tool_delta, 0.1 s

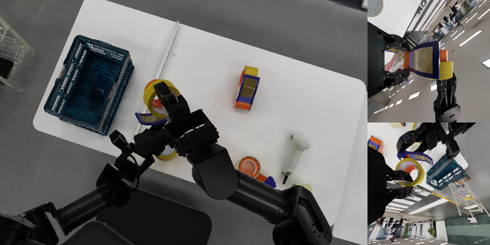R -54 918 266, -37 65 66, -24 -75 61, 13. L 0 1056 233, 67 -29 69, 38 -66 -65, 60. Camera 1293, 1 98 19, 100 -1 0

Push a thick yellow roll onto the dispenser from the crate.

R500501509500500500487 L500500500500500500459
